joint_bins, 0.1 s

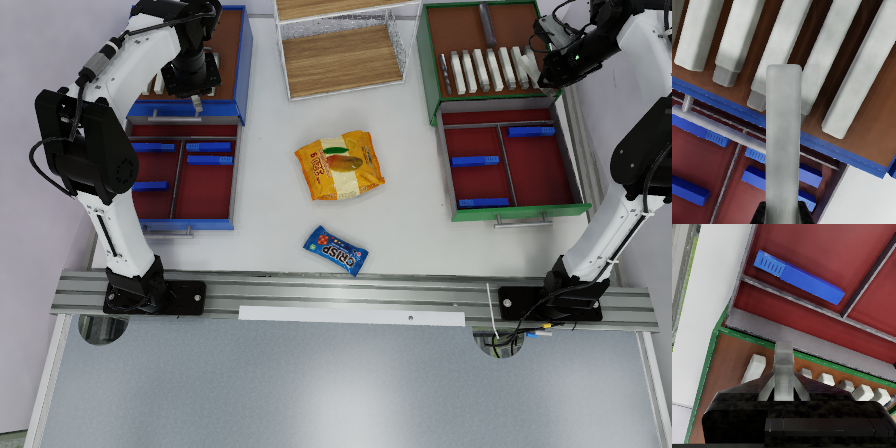R joints -4 114 107 -68 -10 -30, 443 -401 167, 25 16 -95, -47 88 3, 15. L joints -16 112 103 -72 -17 -35, 404 335 167, 21 25 -95, 37 -91 -16, 16. Camera -162 28 898, 35 1 -94, 1 -100 0

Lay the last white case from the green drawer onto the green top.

127 136 140 125 130 138 0 128 136 141 126 131 138 3
